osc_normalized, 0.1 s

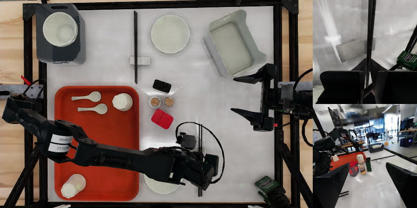R 31 -215 173, 15 99 -6, 97 -16 -17, 79. L -193 -137 23, -21 -53 -82, -3 -83 55, 4. Camera 6 -9 697, 0 3 -100, -1 -100 -3

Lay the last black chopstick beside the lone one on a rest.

[0.000, 0.000, 0.000, 0.000, 0.000, 0.000, -1.00, 0.000, 0.000, 0.000, 0.000, 0.000, 0.000, 1.00]
